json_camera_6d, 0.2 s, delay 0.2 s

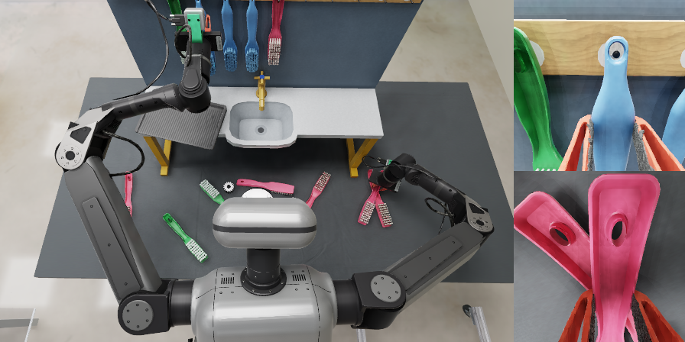R 470 66 1229, 2 35 94, 89 41 -17, 25. L -140 -378 790, -1 -91 42, 100 0 1, 26. Camera 1172, 1 -41 -91
{"right": {"position": [0.470, 0.066, 1.229], "rotation": [0.446, -0.843, 0.301, 0.895, 0.412, -0.170], "gripper": 0.025}, "left": {"position": [-0.140, -0.378, 0.790], "rotation": [0.011, -0.424, -0.906, 1.000, -0.004, 0.014], "gripper": 0.026}}

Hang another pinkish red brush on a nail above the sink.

{"right": {"position": [0.469, 0.064, 1.231], "rotation": [0.440, -0.850, 0.290, 0.897, 0.406, -0.173], "gripper": 0.000}, "left": {"position": [-0.140, -0.379, 0.794], "rotation": [0.012, -0.428, -0.904, 1.000, -0.002, 0.014], "gripper": 0.000}}
